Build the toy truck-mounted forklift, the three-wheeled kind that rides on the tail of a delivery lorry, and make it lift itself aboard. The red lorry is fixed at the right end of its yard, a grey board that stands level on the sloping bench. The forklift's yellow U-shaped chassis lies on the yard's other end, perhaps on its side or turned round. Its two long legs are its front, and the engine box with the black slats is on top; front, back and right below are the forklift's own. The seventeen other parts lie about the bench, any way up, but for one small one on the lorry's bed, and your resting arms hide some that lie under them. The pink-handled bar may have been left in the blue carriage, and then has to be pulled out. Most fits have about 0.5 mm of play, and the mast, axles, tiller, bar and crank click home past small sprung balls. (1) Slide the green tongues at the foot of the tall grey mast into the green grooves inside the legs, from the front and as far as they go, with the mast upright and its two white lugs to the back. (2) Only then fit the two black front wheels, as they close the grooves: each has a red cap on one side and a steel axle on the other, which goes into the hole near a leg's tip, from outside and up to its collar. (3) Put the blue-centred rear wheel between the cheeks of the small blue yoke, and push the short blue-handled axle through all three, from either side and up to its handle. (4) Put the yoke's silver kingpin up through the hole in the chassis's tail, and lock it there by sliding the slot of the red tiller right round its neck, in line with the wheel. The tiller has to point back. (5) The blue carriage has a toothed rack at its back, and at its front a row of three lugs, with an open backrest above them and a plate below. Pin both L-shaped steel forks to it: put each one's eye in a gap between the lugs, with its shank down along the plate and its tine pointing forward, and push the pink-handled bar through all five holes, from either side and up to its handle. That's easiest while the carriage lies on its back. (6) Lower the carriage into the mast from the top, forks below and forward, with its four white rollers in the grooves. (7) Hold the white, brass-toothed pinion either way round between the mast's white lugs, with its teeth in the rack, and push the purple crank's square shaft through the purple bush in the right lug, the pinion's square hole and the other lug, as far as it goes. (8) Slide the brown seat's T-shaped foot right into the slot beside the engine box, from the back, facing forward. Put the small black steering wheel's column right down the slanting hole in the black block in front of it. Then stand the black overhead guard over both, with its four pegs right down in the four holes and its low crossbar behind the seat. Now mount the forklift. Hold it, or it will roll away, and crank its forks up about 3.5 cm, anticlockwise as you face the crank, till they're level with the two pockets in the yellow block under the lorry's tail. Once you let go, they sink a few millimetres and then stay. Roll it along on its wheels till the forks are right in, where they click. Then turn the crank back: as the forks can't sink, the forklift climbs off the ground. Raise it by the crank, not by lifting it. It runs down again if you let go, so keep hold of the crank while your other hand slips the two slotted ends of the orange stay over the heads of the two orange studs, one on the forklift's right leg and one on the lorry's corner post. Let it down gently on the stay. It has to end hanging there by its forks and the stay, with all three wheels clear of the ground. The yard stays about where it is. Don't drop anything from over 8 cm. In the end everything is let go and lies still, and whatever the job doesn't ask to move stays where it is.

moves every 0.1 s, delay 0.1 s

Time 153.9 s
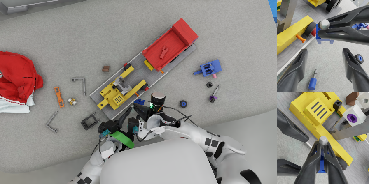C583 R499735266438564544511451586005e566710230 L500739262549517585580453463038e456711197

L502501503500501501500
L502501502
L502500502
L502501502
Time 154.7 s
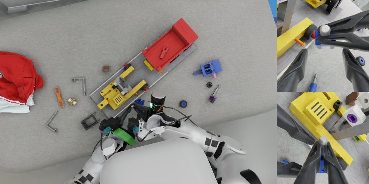C583 R499735266437564544511451586005e566710230 L502739264549517585581454463038e457711199

L502501502
L502500502
L502500502
L502501503
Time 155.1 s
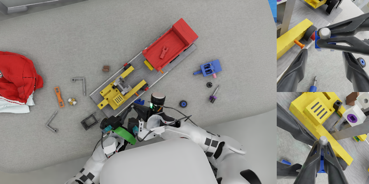C583 R499735266437564544511451586005e566710230 L502739265549517585581454463038e458712200

L502501503
L502501502
L502501501
L502500502
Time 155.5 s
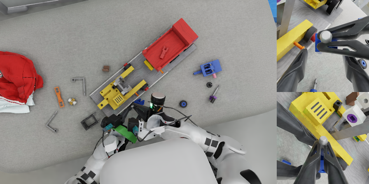C583 R499735266437564544511451586005e566710230 L503740267549517585581454463038e459712201

L502500502
L502501502
hold
L501500502
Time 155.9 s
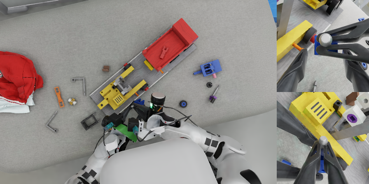C583 R499735266437564544511451586005e566710230 L503740267549517585581454463038e460712202

L501500502
L502500502
hold
hold
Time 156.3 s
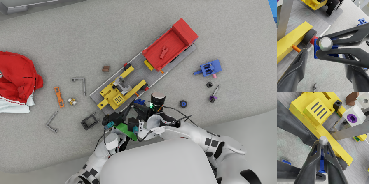C583 R499735266437564544511451586005e566710230 L504740268549517585581454463038e460712202

hold
hold
L500500499500500500463
L500500499500500500463
L500500500500500500478
